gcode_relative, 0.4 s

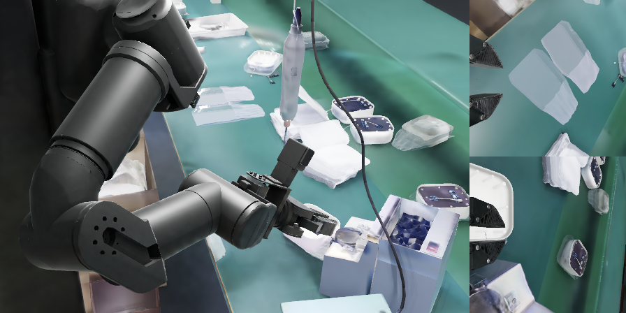R 301 -290 60, 83 7 -56, 8 -100 0, 18. L 312 256 104, 58 24 -78, 38 -93 0, 35. Camera -357 -933 754, 48 71 -51, 83 -56 0

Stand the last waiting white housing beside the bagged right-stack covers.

T1 G91 G1 X-8.5 Y17.7 Z30.1 A-0.2 B-0.2 C-5.4 S18.6
T2 G91 G1 X9.6 Y58.0 Z-4.4 A0.3 B0.2 C5.8 S34.4
